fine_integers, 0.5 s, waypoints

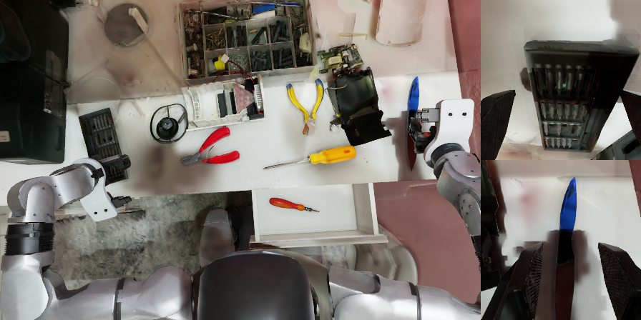R 272 -332 69, 69 -12 -71, -7 -99 10, 41. L 229 305 23, 26 5 -96, -22 98 -1, 81. Camera 151 -6 703, 11 5 -99, -6 -100 -5
27186,-33151,6894,27992,-456,11302,4110,22942,30460,2254,-3155,28545,266,8064

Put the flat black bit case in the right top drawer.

27163,-33225,6903,27974,-506,11340,4016,23286,30827,1035,-3051,28428,479,3990
